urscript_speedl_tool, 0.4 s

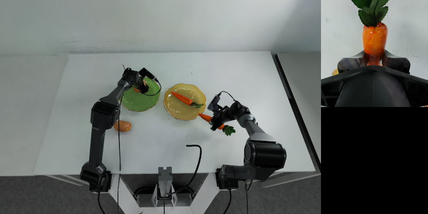R 257 910 412, -23 95 23, -58 5 -81, 26. L -135 953 662, 9 93 35, -74 -17 65, 76. Camera 988, -1 88 48, 100 2 0

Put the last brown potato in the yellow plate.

speedl(in_tool([-0.238, 0.034, 0.021, 0.19, -0.11, -0.16]), a=5) # right
rq_move(255) # right
speedl(in_tool([0.092, -0.034, -0.179, 0.09, 0.02, 0.36]), a=5) # left
rq_move(14) # left
